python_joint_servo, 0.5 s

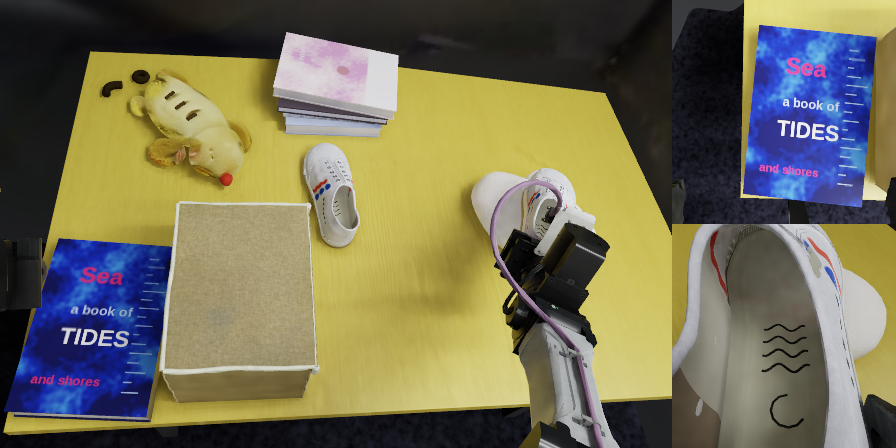R joints -29 81 48 0 2 -2, 364 -440 184, 72 -45 -53, -50 -86 5, 65. L joints 14 74 91 -80 6 11, 271 278 306, 47 1 -88, 3 -100 1, 90. Camera 1 2 853, 51 -15 -84, -8 -99 14
right.servo_j([-0.514, 1.412, 0.839, 0.007, 0.038, -0.031])
right.gripper.move(0.065)
left.servo_j([0.241, 1.295, 1.596, -1.392, 0.108, 0.187])
left.gripper.move(0.090)

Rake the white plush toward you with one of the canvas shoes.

right.servo_j([-0.516, 1.387, 0.838, 0.030, 0.049, -0.034])
right.gripper.move(0.026)
